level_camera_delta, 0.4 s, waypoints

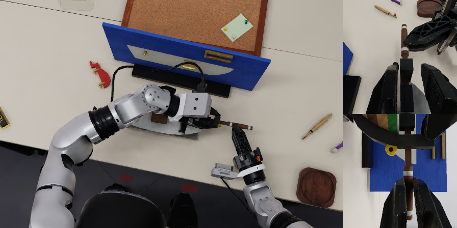R 153 845 193, -31 0 95, -1 -100 0, 9. L 101 823 210, 86 49 -16, -19 1 -98, 24. Camera 940, 0 96 26, 100 0 0

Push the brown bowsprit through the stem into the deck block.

R490500502499500500491 L501501499500500500502
